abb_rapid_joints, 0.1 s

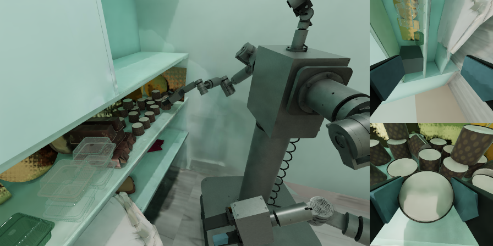R joints 122 -51 38 98 -2 -66 -109, 535 -514 76, 79 -22 -58, -26 -96 1, 60. L joints 115 66 -59 -119 60 40 16, 348 417 95, 94 2 -33, -33 -1 -95, 82. Torso joints 0. Base. Head -33 40. Camera 436 694 609, -2 -86 -51, -100 3 0
T_ROB_R: MoveAbsJ [121.7,-50.7,38.3,98.4,-2.2,-65.6,-109.4], vmax, fine, tool0;
T_ROB_R: g_MoveTo 60.2;
T_ROB_L: MoveAbsJ [114.9,66.4,-59.4,-118.5,60.1,39.8,15.6], vmax, fine, tool0;
T_ROB_L: g_MoveTo 82.0;
Set_torso [0.0];
Set_base [0.0,0.0,0.0];
Set_head [-33.3,40.3];

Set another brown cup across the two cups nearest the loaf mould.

T_ROB_R: MoveAbsJ [124.5,-54.6,36.1,104.9,-2.6,-76.7,-109.6], vmax, fine, tool0;
T_ROB_R: g_MoveTo 54.1;
Set_base [0.0,0.0,-0.1];
Set_head [-33.1,40.3];
